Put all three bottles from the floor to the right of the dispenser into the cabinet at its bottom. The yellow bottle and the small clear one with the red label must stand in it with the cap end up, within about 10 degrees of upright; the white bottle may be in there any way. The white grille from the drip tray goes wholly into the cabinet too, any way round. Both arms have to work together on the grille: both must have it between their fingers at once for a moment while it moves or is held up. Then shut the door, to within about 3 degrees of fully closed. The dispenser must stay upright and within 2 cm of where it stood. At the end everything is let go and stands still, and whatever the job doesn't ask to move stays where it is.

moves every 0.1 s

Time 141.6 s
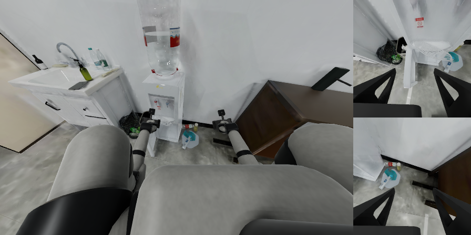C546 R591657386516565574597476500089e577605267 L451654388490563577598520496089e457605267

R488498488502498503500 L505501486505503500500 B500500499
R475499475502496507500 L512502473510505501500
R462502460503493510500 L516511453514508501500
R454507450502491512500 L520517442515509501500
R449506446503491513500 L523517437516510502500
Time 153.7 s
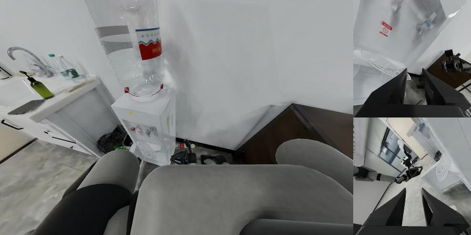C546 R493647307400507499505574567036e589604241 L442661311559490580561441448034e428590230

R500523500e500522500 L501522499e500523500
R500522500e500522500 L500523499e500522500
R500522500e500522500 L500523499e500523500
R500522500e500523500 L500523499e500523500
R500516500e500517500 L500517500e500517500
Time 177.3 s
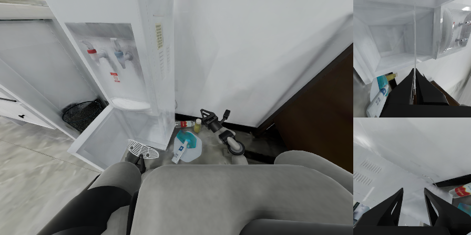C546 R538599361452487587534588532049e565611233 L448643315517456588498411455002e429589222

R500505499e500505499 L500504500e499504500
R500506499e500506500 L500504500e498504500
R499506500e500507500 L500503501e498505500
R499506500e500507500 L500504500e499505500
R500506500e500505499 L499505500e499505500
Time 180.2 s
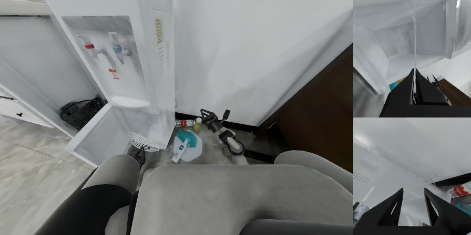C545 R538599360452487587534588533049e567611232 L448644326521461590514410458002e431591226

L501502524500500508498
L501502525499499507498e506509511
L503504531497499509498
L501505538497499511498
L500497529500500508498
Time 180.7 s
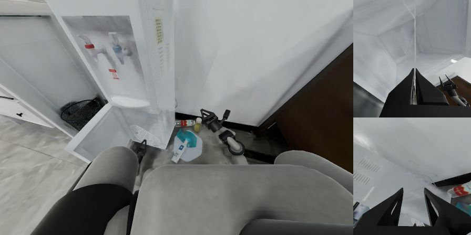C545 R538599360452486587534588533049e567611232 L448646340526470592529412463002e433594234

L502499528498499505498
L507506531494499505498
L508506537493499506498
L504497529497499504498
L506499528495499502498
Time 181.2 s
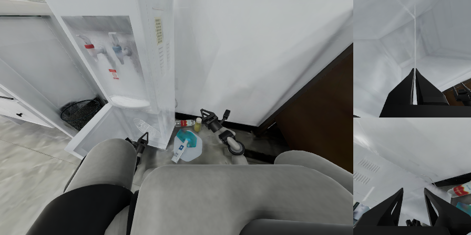C545 R538599360452486587534588533049e567611232 L448646355526478594537412469002e434595243

L510507531491499500498
L514508535489499500498e510506521
L509498526495499500498e507505513
L509500526493498498498
L510505531488497496498
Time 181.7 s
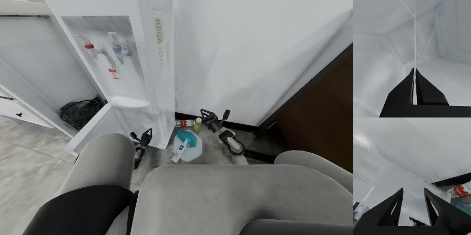C545 R538599360452486587534588533049e567611232 L452650367523494597538409485002e437596251

L511503530490497496498
L514501530489497496498
L515510531484496495498
L516511531483495494498
L515506531484495495498
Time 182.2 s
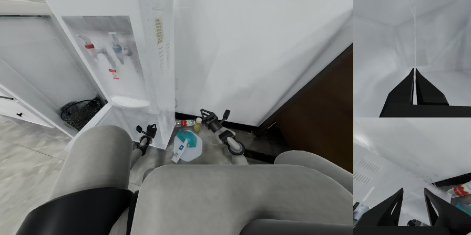C545 R538599360452487587534588533049e567611232 L457655383514520597529406516002e442596263

L514508526483495496498
L512509521484495496498
L509505513490497497498
L509505511491497498498
L507509509488497499498
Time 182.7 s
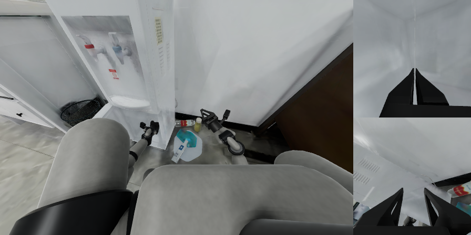C545 R538599360452487587534588533049e567611232 L459660390507542590522411540002e447594273

L508508509489497498498
L508500508495499499498
L506502506495499499498
L504506505493498499498
L506505507493498499498
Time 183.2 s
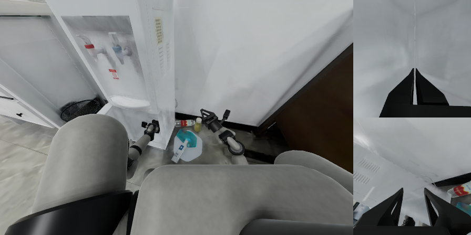C545 R538599360452487587534588533049e567611232 L461663392504554584519417552002e451592279

L507501509494498499498
L506502508494498498498
L506501506496499498498
L505499504499500499540e500493509
L504498503500501499540e498495506
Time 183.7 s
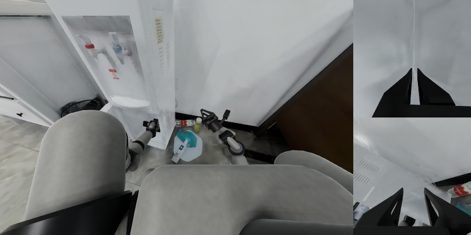C545 R538599360452487587534588533049e567611232 L463664394504560580515421559022e453590284

L501497504501501501538
L498498503500500501518
L498499502500500501506
hold
hold
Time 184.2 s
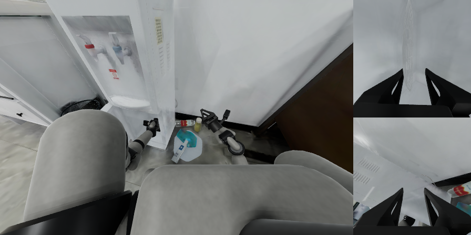C545 R538599360452487587534588533049e567611232 L463664395503559580516420558049e453589284

hold
hold
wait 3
L496498488502500499500
L493496475504500499500
L490498457505505501500
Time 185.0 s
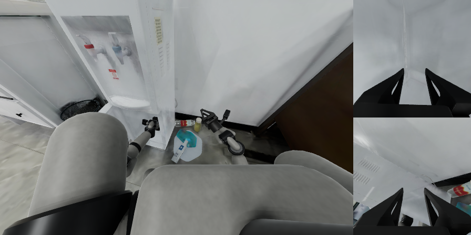C545 R539599360452487587534588533049e567611232 L462658392505554584517417553049e447590278

L488507442504510504500
L489507442503516508500
L492503449503520511500
L498500456503523512500
L499498460504523511500
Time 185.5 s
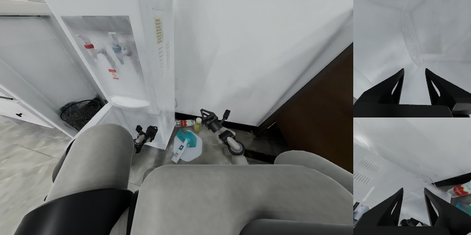C545 R538599360452487587534588533049e567611232 L459657370520551584541418540049e429586260

L500500461503523511500
L502503460502523512500
L506502462502522512500
L508501464502522511500
L512502463502523511500
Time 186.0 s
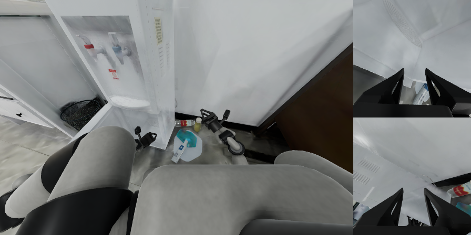C545 R538599360452487587534588533049e567611232 L460656352542554573572431510049e418572255

L513502464502523511500
L518503465502522511500
L521503467503522511500
L528503470503523510500
L531503471503523510500
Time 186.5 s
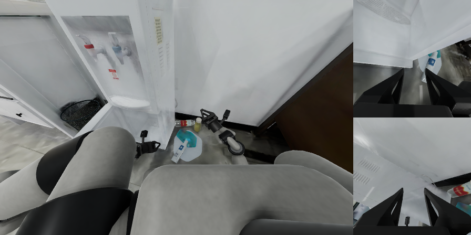C545 R538599360452487587534588533049e567611232 L469657336555561557582449476049e415566254

L534503475503522511509
L535503478504520513509
L536505484504519515513
L541505487504518515509
L542506497504515517511
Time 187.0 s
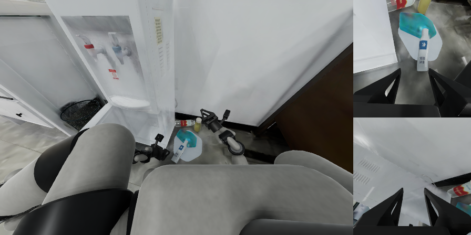C545 R538599360452487587534588533049e567611232 L484661326552575541580475446066e418569257

L544507502504513518507
L542506507505511516500
L536505508504509514500
L525505506503506510500e521526506
L518504504502504507500e516523500
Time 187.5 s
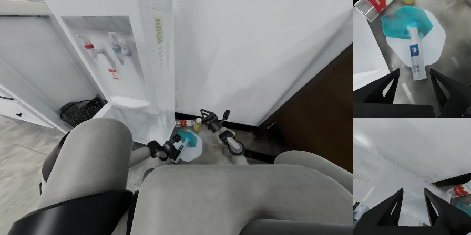C545 R538599360452487587534588533049e567611232 L499664330537584540573500432071e427580263

L511503500
L507503496
L503502498
L502502498
L502501498
L502502497
L502502498
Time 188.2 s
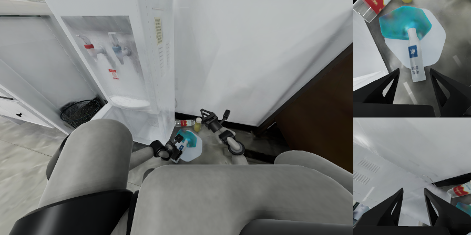C545 R538599360452487587534588533049e567611232 L501664329536585539573501432071e429583263

L501501499
hold
hold
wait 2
L505511503498500501500
L511521506496499503500
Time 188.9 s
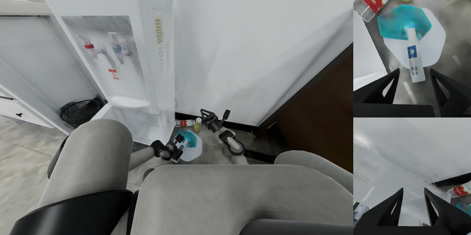C545 R538599360452487587534588533049e567611232 L502667329534586538573500432071e431585263

L514526509497499503500
L514521510e523522500
L510515507e516518496
L507515503
L506516500
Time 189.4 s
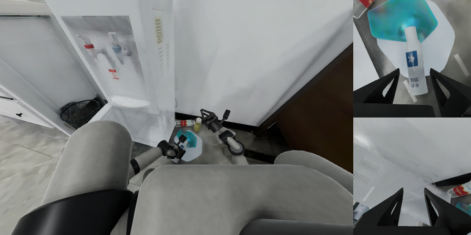C545 R538599360452487587534588533049e567611232 L506674334532587537574501433071e440592264

L506514501
L506508501e509510496
L505507501e508510494
L504509500
L506509500
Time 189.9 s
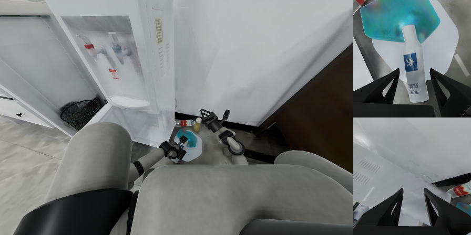C545 R538599360452487587534588533049e567611232 L508678335532587537574501432071e443595263

L504509502
L503509502
L504506502
L502503502500500499460
L501502501500501499460e503505496
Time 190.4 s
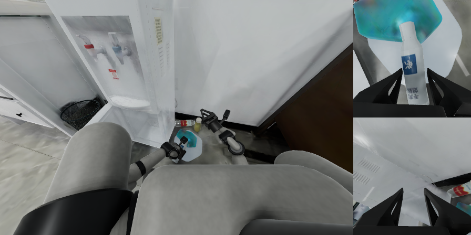C545 R538599360452487587534588533049e567611232 L509681336532587536574501432053e446597264

L501502501500501500460e502505496
L501503498499500500460
L502502497499500500460
L501501499499500500460
hold
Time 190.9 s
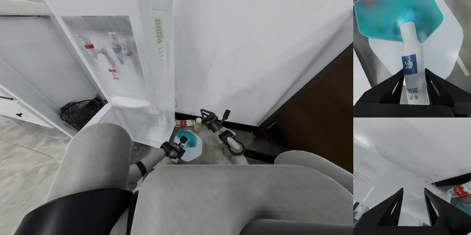C545 R538599360452487587534588533049e567611232 L508681336532587536574501432048e446597263

hold
hold
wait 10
L499487497
L498472493
L485460491502503499490
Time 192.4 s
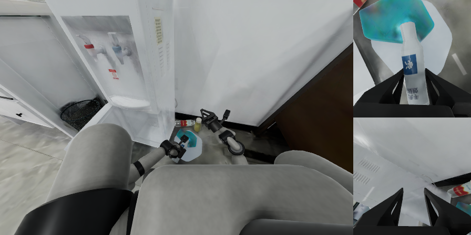C545 R538599360452487587534588533049e567611232 L509673334534587535573499432047e442595262

L470461487501505500490
L459479485500507503490e461473488
L458492490500508503490e467474490
L459496492501508502490
L475497493500505500490
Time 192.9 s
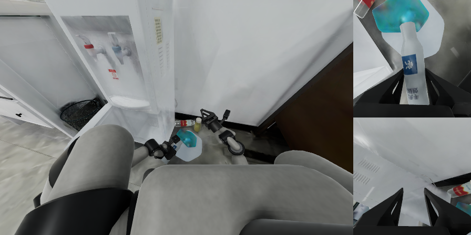C545 R538599360452487587534588533049e567611232 L493665326537588530564499423047e426582257

L472499496501504501490
L470498496501504500490
L461498493500505501490
L471500496500503501490
L475498498501499500490
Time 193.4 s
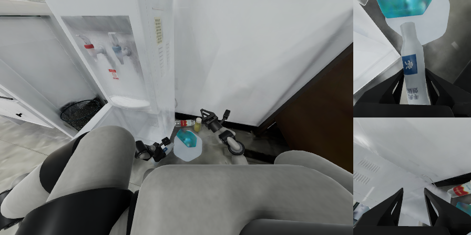C545 R538599360452487587534588533049e567611232 L479664323538589527559499419047e418571255

L472497498502495499490
L460498496502494500490
L470500498501496501490
L472499500501491501490
L468497504503485499490
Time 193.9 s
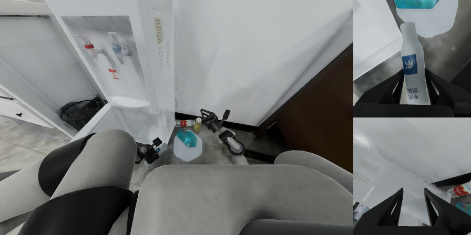C545 R538599360452487587534588533049e567611232 L466663321536587532569499427047e414563253

L470497504503488500490
L473497510502487501490
L474496518502483500490
L481494532502484499490
L490495540502488499490
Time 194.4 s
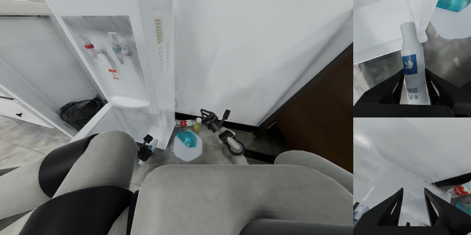C545 R538599360452487587534588533049e567611232 L454663327528587540584498446047e413562253

L499492544502489498490
L504490546502492499490
L506491546502495499490
L508492546502496499490
L506492533502497499490
